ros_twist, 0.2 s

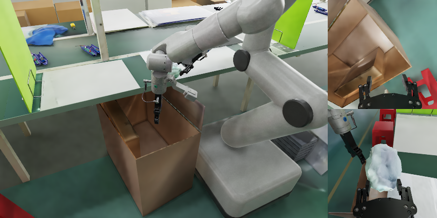R 93 354 60, -16 90 -41, 99 17 0, 60. L -52 521 -46, 11 0 -99, -84 53 -9, 70. Camera -718 807 553, 71 -33 -62, -42 -91 0

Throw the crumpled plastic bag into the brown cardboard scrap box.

right_twist: {linear: {x: -0.085, y: 0.015, z: -0.028}, angular: {x: 0.07, y: 0.04, z: 0.23}}
right_gripper: {position: 0.054}
left_twist: {linear: {x: 0.000, y: 0.000, z: 0.000}, angular: {x: 0.00, y: 0.00, z: 0.00}}
left_gripper: {position: 0.071}
